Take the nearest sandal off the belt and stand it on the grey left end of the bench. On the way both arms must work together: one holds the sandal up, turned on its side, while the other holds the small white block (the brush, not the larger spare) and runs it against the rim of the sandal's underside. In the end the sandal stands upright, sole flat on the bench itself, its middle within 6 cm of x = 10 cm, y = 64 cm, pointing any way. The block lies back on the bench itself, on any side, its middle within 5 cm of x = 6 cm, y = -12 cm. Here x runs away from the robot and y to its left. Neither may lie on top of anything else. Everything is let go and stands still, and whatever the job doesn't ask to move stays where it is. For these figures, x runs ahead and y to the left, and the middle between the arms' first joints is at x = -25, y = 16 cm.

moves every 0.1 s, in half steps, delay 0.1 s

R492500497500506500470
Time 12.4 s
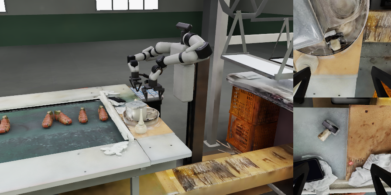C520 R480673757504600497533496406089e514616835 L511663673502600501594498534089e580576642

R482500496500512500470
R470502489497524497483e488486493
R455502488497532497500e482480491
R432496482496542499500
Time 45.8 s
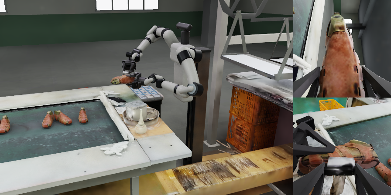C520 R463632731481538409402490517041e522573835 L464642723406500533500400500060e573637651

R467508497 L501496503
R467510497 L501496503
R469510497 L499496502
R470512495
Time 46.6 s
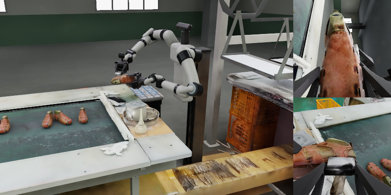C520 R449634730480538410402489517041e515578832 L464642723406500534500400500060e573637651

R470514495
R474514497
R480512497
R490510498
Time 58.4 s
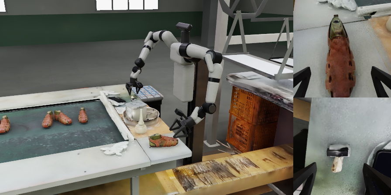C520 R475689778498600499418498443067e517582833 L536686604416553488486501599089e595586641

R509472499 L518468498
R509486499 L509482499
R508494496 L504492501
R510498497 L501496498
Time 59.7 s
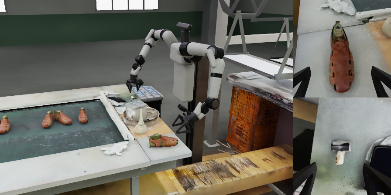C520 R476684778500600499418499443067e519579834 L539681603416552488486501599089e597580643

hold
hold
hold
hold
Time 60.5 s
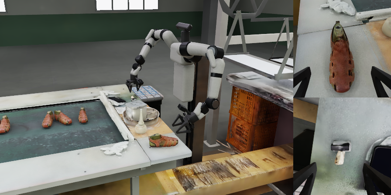C520 R476684778500600499418499443067e519579834 L539681603416552488486501599089e597580643

done
